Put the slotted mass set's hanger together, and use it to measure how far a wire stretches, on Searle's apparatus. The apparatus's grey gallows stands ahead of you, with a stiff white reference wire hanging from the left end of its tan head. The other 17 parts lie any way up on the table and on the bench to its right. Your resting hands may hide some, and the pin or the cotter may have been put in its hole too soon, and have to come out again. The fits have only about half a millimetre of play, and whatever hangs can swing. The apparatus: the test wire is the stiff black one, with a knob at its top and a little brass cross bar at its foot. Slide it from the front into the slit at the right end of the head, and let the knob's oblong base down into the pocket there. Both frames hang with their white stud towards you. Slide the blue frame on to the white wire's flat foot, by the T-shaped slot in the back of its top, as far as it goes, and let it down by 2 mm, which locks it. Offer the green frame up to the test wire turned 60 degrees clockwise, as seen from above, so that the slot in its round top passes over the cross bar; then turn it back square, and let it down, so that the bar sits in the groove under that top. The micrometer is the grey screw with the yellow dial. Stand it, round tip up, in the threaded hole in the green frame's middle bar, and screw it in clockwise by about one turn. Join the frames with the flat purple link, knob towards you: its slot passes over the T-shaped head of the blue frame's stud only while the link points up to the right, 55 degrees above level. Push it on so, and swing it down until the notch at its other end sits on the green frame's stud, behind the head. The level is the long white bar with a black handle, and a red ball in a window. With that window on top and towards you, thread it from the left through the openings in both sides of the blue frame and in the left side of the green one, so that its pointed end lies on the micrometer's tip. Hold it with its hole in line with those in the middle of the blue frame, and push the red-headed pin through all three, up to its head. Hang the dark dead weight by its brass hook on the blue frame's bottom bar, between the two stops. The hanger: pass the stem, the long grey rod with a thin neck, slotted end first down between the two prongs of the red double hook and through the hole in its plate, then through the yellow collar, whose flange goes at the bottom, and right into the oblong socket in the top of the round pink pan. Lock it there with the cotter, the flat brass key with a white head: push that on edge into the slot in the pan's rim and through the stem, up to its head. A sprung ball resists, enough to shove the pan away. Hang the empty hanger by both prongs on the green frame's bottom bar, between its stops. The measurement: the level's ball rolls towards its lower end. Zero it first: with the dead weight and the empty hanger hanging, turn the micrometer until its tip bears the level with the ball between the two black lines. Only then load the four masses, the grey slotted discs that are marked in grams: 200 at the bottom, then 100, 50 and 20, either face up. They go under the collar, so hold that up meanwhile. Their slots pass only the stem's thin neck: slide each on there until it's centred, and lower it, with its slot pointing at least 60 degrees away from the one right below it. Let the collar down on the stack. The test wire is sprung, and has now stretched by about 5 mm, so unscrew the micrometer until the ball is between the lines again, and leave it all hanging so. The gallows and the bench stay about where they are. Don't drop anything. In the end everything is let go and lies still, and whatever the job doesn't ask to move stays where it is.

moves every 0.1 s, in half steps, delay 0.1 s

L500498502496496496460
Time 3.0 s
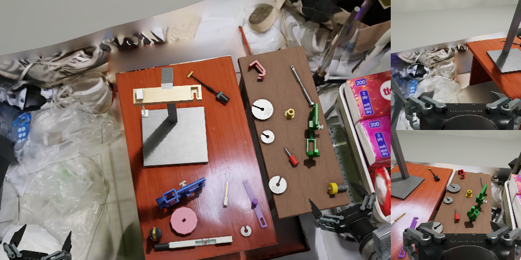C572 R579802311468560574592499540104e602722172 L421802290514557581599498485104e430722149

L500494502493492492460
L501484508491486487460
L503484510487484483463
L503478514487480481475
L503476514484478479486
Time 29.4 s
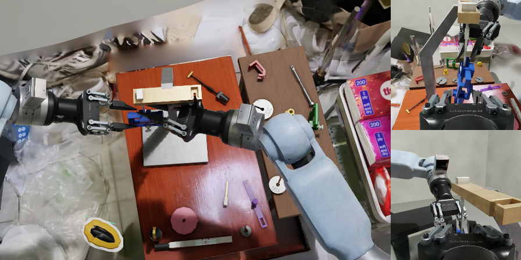C572 R473752343405518526527501596019e592754247 L472768342587549506507500400038e386717251

L504498496
L504498494
L504500496
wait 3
L502498498504500500500
L502498498508500499500
L498500498508500501500
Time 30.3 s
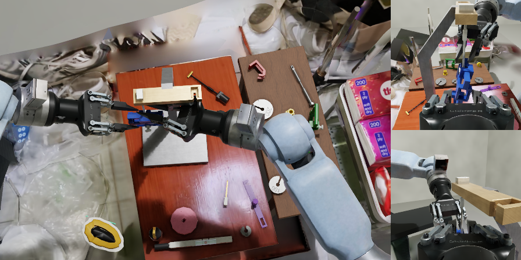C572 R473752343405518526527501596019e592754247 L473768341587549506506502400038e386717250

L496500500508502501500
L498498500510502501500
L496500500508500501500
L496500498508500501500
L496500500508500501500e489488493
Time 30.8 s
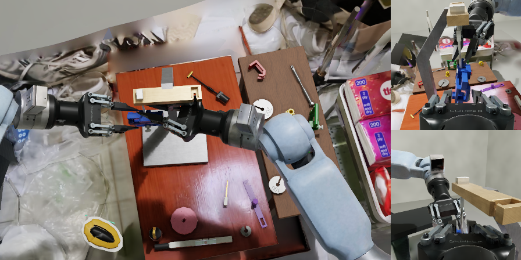C572 R473752343405518526527501596019e592754247 L473768341587549509505509401038e385717248

L498500500508500501500e489488493
L498500500508500501500
L498500500510502501500
L498502498508502501500
hold
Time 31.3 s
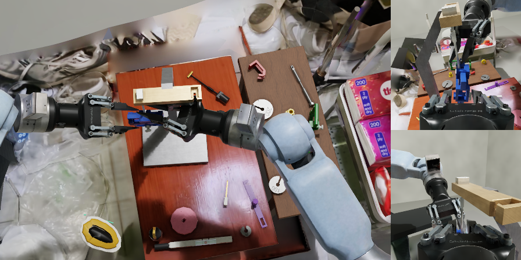C572 R473752343405518526527501596019e592754247 L473768341587548511504517401038e383716247

hold
L496500500
L496500500
hold
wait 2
L498500502502498500462
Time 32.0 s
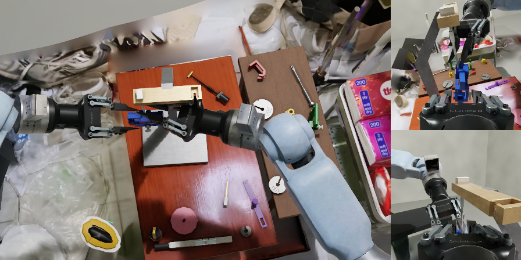C572 R473752343405518526527501596019e592754247 L472768341587549512504518402038e383716246

L498500500500500500462
L500500498500500500474
L500500500500500500477
L500500500500500500477
L500500500500500500477
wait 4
R500500500500500500488
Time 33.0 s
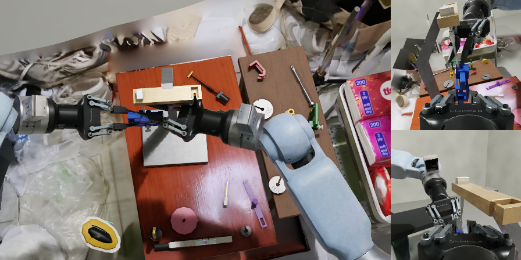C572 R473752343405518526527501596019e592754247 L472768341587548513504518402024e383715246

R500500500500500500488
R500500500500500500492
hold
hold
hold
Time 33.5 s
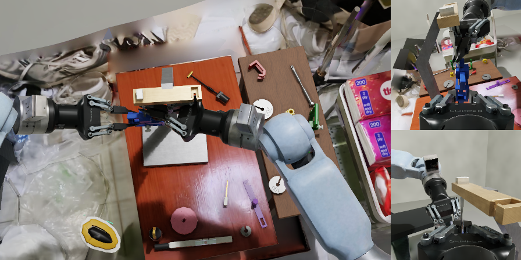C572 R473752343405518526527501596005e592754247 L472768341587548513504518402024e383715246

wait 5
L500498498490498499490
L500498494480496497490
L500496494476496498490
L502496494474498498490
L502498500486500499490
L503498508
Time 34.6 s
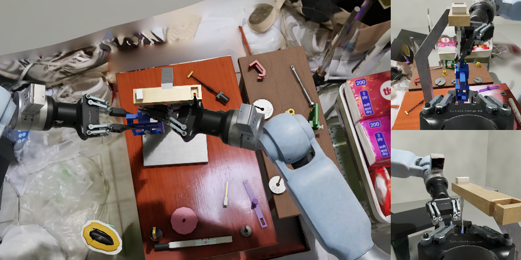C572 R473752343405518526527501596005e592754247 L472767339587549506507501400024e384715249

L502498506
L502498506
L502498506
L502498506
L502498506e497488508
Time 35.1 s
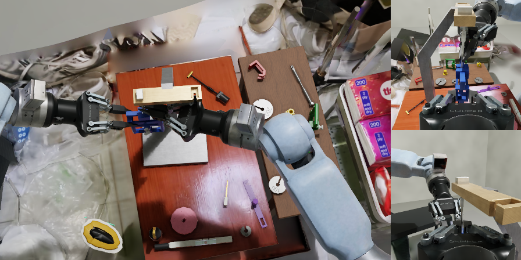C572 R473752343405518526527501596005e592754247 L472767341587549506507500400024e384715250

L502498506e497486508
L500500504
hold
hold
hold
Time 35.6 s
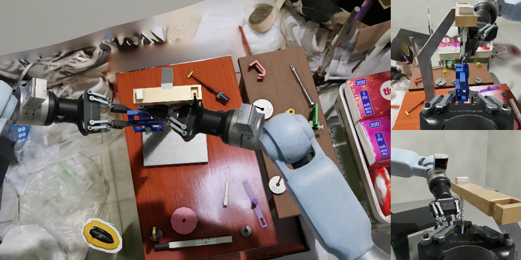C572 R473752343405518526527501596005e592754247 L472767341587549506506500400024e384714251

hold
hold
hold
hold
L500500502
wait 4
L500500500500500500515
L500500500500500500515
L500500500500500500513
L500500498500500500505
L500500498
hold
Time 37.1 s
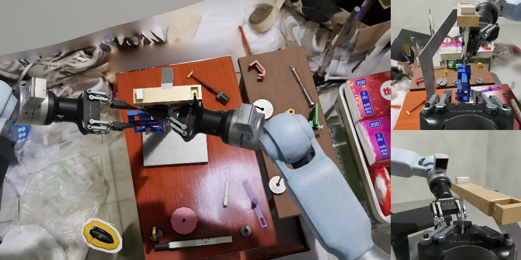C572 R473752343405518526527501596005e592754247 L472767342587549506507501400038e384714251

L502502496
L502502496
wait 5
R500500500500500500515
R500500500500500500515
R500500500500500500511
hold
hold
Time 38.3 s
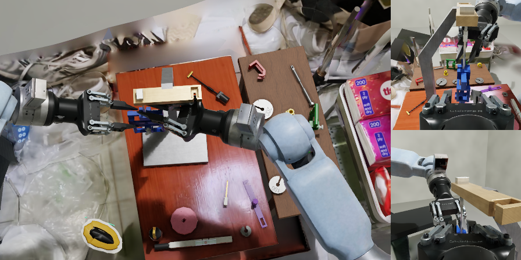C572 R473752343405518526527501596019e593754246 L472767341587549506507501400038e384714251

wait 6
R518496495 L488492499
R535494487 L474484498
R557490484 L462478499
R567486481 L460474501
R555488488 L468480502
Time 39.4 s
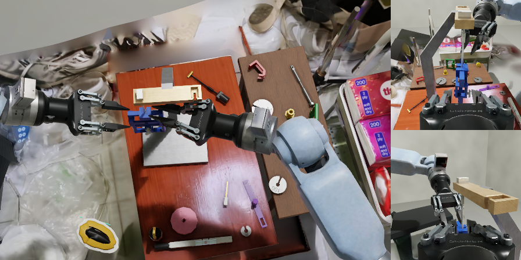C572 R481751340405518526527501596019e597753243 L467764340587549506506500400038e383712250

R548514500500504496500 L476484502
R549538510498506494500 L482488499
R551548516495506492500 L482488501e492480501
R544556523495508492513 L490492503e492480505
R540560527495510492513 L494500502
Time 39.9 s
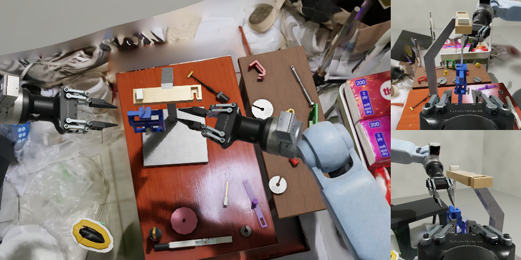C572 R494757341407522529530501595021e604750238 L462761340587549506507501400038e381709249

R538566527495510490509
R528544520498506494500
R528544520498506494500
R532554526495508492500
R538564529495510490500 Le496486506
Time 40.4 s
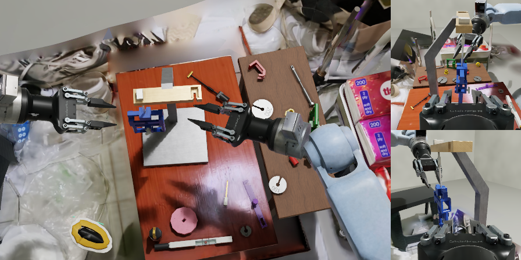C572 R501770347410529534536502593032e605749237 L461761340587549506507501400038e380707249

R526544520498508494500 Le496484506
R526544520496508494500
R530554524495508492500
R536564527495508492500
R523544518498506494500
